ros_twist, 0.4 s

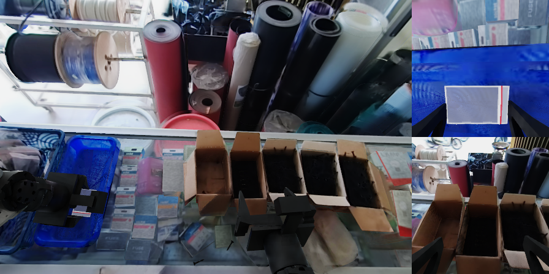R 448 -238 154, 93 2 -36, 2 -100 0, 89. L 488 169 25, 17 -14 -98, -97 14 -19, 63. Camera 315 -92 604, 51 -7 -85, -5 -100 5

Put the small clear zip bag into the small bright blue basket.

right_twist: {linear: {x: 0.000, y: 0.000, z: 0.000}, angular: {x: 0.00, y: 0.00, z: 0.00}}
right_gripper: {position: 0.089}
left_twist: {linear: {x: -0.007, y: -0.007, z: 0.046}, angular: {x: 0.00, y: 0.02, z: 0.01}}
left_gripper: {position: 0.087}
